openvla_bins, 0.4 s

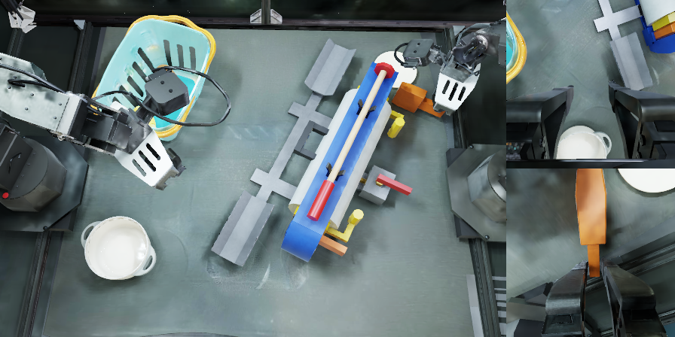R 395 -135 911, 1 36 93, 49 -81 31, 12. L -134 -10 701, 38 22 90, 64 63 -43, 35. Camera 855, -1 -36 -93

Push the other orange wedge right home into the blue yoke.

128 120 104 128 128 128 0 128 128 128 128 128 128 128
